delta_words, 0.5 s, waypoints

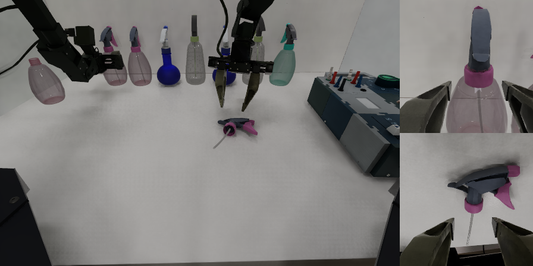R 77 237 433, -15 87 -46, 95 0 -30, 44. L -322 209 741, 3 6 100, 100 -2 -3, 59. Camera 310, -1 60 80, 100 1 0

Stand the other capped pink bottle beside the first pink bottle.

R right 0 open 1 L left 6 down 1 away 1 tipaway 0 close 40
